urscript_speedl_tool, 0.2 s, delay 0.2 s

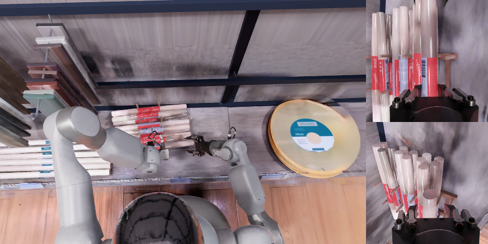R 27 1261 389, -63 71 31, 13 50 -86, 54. L -135 1265 371, -6 90 43, 14 43 -89, 30. Camera 1412, 1 93 37, 100 -1 0

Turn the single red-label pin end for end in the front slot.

speedl(in_tool([0.027, 0.029, -0.140, 0.13, 0.00, -0.11]), a=5) # right
rq_move(102) # right
speedl(in_tool([0.006, 0.006, 0.000, -0.40, 0.12, 0.38]), a=5) # left
rq_move(255) # left
